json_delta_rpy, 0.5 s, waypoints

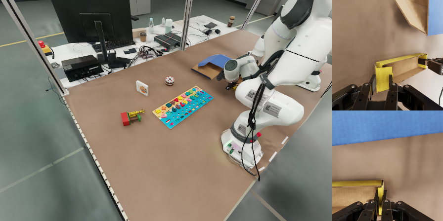R 308 -90 18, -1 0 -100, 6 -100 0, 9. L 292 114 38, 3 -66 -75, 4 -75 66, 28. Camera -58 1153 752, 48 -46 -75, -63 -77 8

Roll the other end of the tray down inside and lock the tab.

{"right": {"position": {"x": -0.2, "y": -0.1, "z": 0.0}, "rotation": {"roll": -0.1, "pitch": 0.1, "yaw": 0.0}, "grip": 0.03}, "left": {"position": {"x": 1.6, "y": -11.3, "z": -8.0}, "rotation": {"roll": 20.1, "pitch": 1.2, "yaw": 0.1}, "grip": 0.25}}
